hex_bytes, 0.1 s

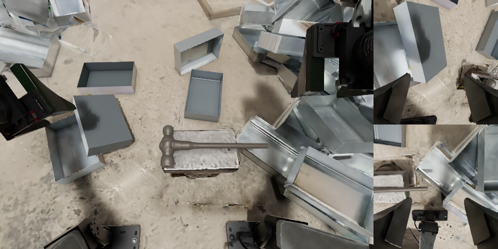R 262 257 202, 0 89 45, 100 0 0, 87. L -298 344 193, 16 72 68, 87 -42 24, 87. Camera 559, 2 90 44, 100 -2 0

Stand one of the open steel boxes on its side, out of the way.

8008008008008008000007AD78A83779286075E000
